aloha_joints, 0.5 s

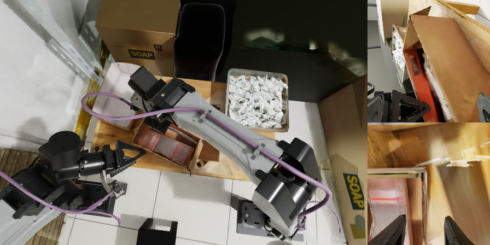R joints 55 122 102 -55 -4 -15, 265 82 114, 9 24 -97, 94 -35 0, 35. L joints -28 27 15 -26 37 111, 130 127 148, 27 -82 -50, -23 45 -86, 89. Camera 102 -14 701, 26 3 -97, 11 -99 0
[-0.487, 0.474, 0.258, -0.459, 0.639, 1.937, 0.99, 0.952, 2.136, 1.783, -0.966, -0.066, -0.258, 0.39]

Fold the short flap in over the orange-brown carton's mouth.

[-0.487, 0.474, 0.258, -0.459, 0.639, 1.937, 1.00, 0.952, 2.159, 1.747, -0.910, -0.065, -0.239, 0.33]
